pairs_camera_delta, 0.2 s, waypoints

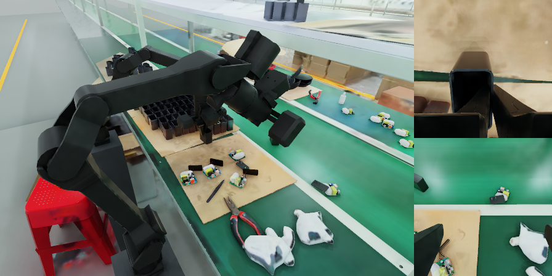R 162 -29 558, 66 33 68, 49 49 -72, 86. L -16 -22 935, 2 83 56, -84 31 -44, 0. Camera 568, -1 -83 -56

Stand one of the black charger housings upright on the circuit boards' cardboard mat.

R: position x=+0 y=+0 z=+0 | L: position x=+5 y=+8 z=-10 rotation rx=-0.1 ry=-1.5 rz=-0.7 grip=-1
